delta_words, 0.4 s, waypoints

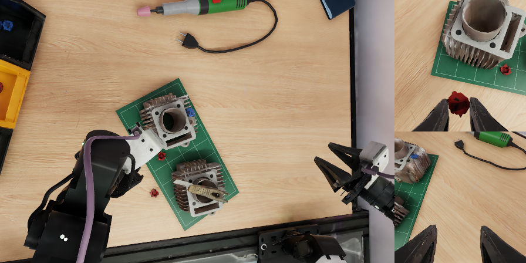R 460 494 -43, -49 64 59, 76 -1 65, 41. L 61 581 -22, 42 82 39, 66 2 -75, 19. Camera 714, 33 94 1, 94 -33 0

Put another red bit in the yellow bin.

R right 0 tipaway 0 open 1 L left 58 up 1 away 7 tipnear 8 ccw 4 tipleft 4 close 4
